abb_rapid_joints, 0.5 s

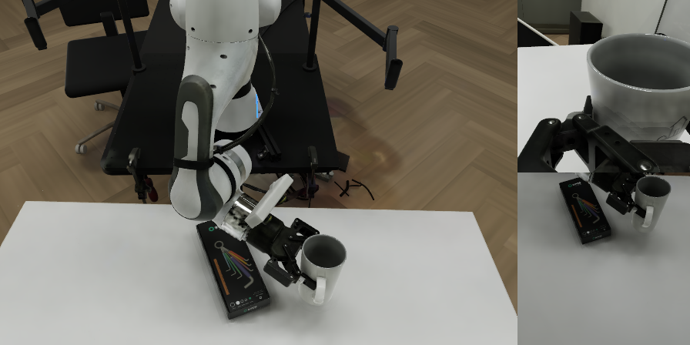R joints 6 33 -5 -137 120 108 2, 528 192 131, 51 82 -26, 86 -49 14, 80. Camera 913 56 827, -68 1 -73, 2 100 0
MoveAbsJ [5.5,32.7,-5.3,-136.9,120.2,107.5,1.8], vmax, fine, tool0;
g_MoveTo 79.6;

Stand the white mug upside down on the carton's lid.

MoveAbsJ [7.8,25.4,-8.0,-141.4,119.1,109.6,-33.1], vmax, fine, tool0;
g_MoveTo 39.9;
